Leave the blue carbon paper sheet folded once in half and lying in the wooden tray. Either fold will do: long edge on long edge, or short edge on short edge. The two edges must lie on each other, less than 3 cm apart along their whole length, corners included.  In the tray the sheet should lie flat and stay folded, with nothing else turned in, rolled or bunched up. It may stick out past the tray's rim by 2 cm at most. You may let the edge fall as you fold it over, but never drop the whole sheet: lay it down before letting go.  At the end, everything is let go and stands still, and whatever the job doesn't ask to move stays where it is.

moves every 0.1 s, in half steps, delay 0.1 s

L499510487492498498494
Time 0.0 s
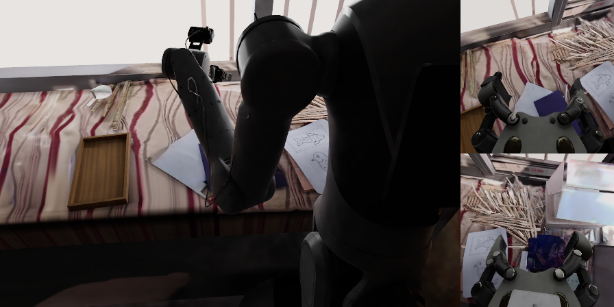C545 R632645488481560578597499524120e655639368 L488639477514559579598502481121e511635364

L497522477486494499494
L496534462476490497485
L499546449468488495487e467494474
L501526467480494498492e455492470
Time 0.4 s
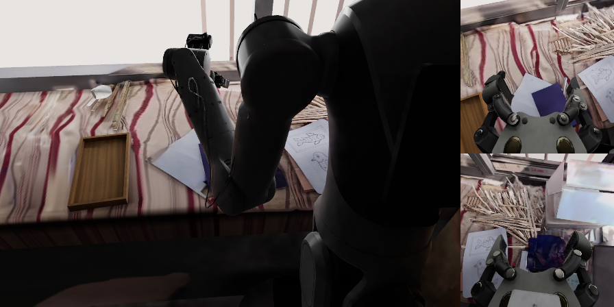C545 R632645488481560578597499524120e655639368 L487646469511572569599496489104e509635362

L497530465479496502487
L498542453470490498488
L499530467480494498493e460488479
L497528469480494498487e446484476
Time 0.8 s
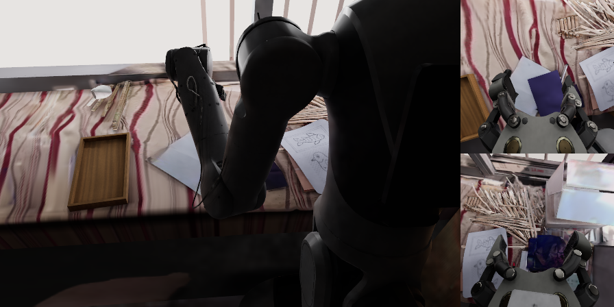C545 R632645488481560578597499524120e655639368 L487652462509582557600493495091e502633358

L493546449467490499488
L499532467480494498492
L497532465480496500487
L496542452470490498488e403448475
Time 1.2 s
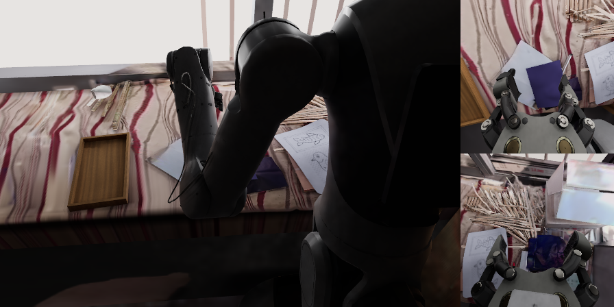C545 R632645488481560578597499524120e655639368 L486659454508591542599490504074e490628354

L494532464478494499492e416452482
L492534461477496501487
L495544450470490498488
L497532465478494497493e443456498
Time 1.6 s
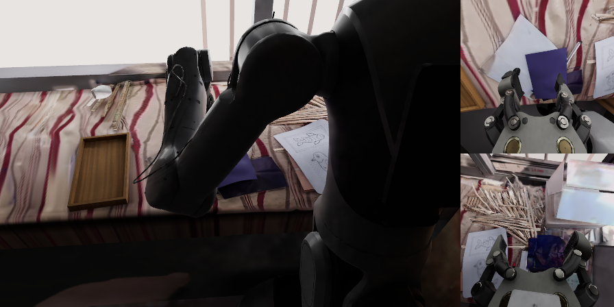C545 R632645488481560578597499524120e655639368 L486667446507596526599489511059e477620353

L493530466478494499487e447456507
L494540454470490498488
L494546452468490497484
L496542462474492498489e467468519
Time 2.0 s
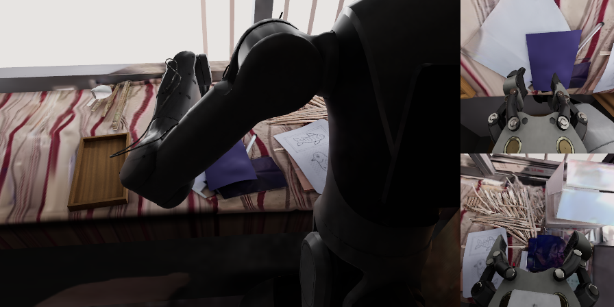C545 R632645488481560578597499524120e655639368 L485674439509599509598490519044e470614354

L495528474484496501494
L498524483494500501500
L501526488
L503526488e480474498
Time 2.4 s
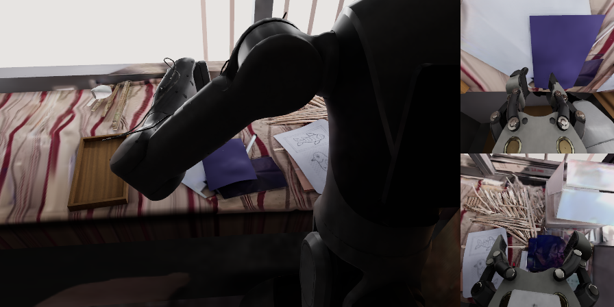C545 R632645488481560578597499524120e655639368 L485680435509600502597491522038e466610356

L502522490e471466502
L494516489
L500514492
L500514492e485480503
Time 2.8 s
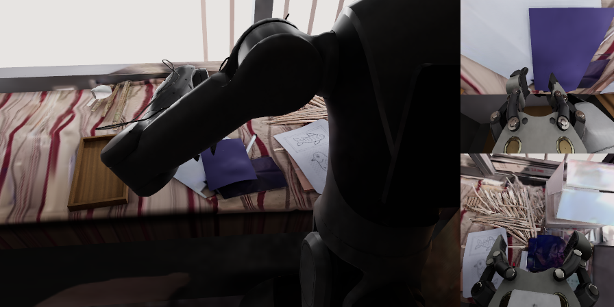C545 R632645488481560578597499524120e655639368 L485683434508600502597491522038e463606356

L502514492e480474506
L495512493
L498508498
hold
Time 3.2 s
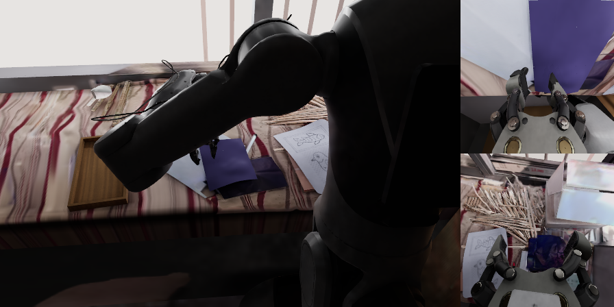C545 R632645488481560578597499524120e655639368 L485685432509600502597491522038e462604356

Le493490505
Le493490505
hold
hold
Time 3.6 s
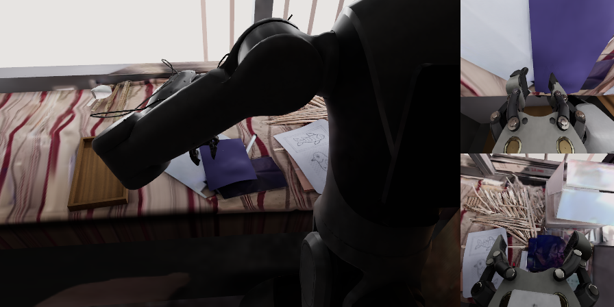C545 R632645488481560578597499524120e655639368 L485685432509600502597491521038e461603356

hold
L500506500
L500510500
L502514500
L502514500
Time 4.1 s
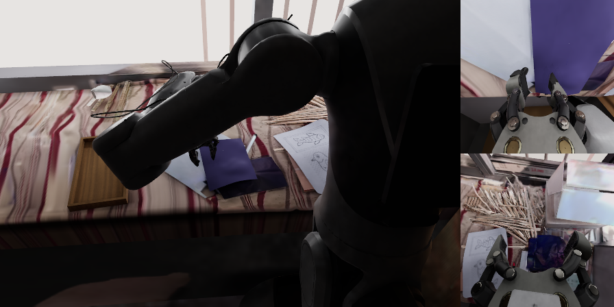C545 R632645488481560578597499524120e655639368 L485687432508600502597491522038e461603357

L502514500e492490509
L502512502e492488510
L496512499
L498514500
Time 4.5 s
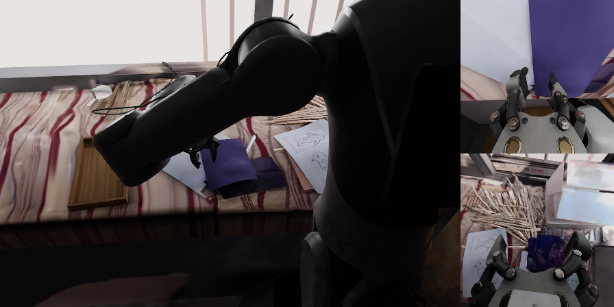C545 R632645488481560578597499524120e655639368 L485690433508600502597491522038e461603358

L502514500
L502514500
L502514500
L500510500
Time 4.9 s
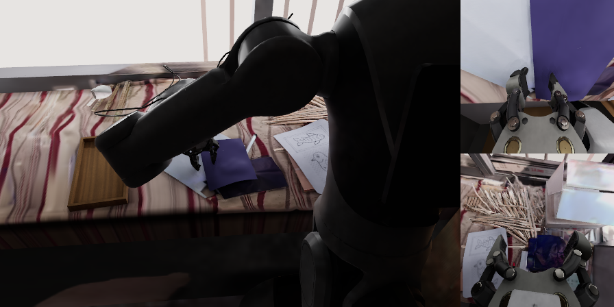C545 R632645488481560578597499524120e655639368 L485692433508600502597491522038e461604358

L500510500e495494505
L500500500
L500500500
L500498500
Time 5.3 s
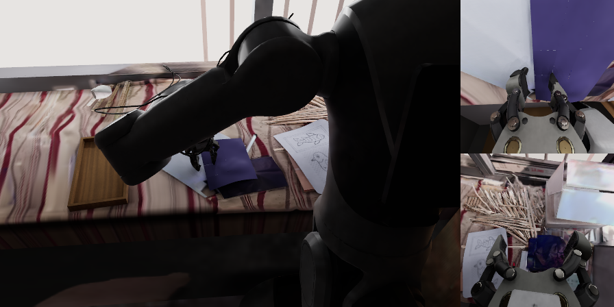C545 R632645488481560578597499524120e655639368 L485692433509600502597491522038e461603359

hold
hold
hold
L500500498500500500462
L500500498500500500462
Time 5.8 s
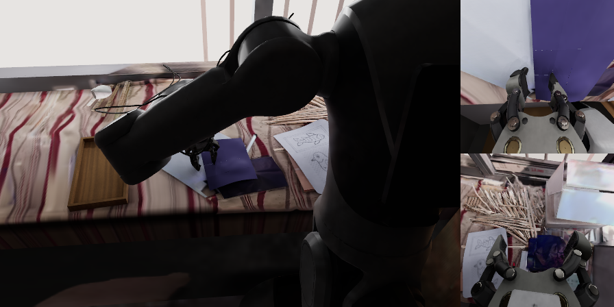C545 R632645488481560578597499524120e655639368 L485692433509600502597491522018e461603359

L498502498500500500475
L501504496500500500491
L501504496500500500492
L503502497500500500492
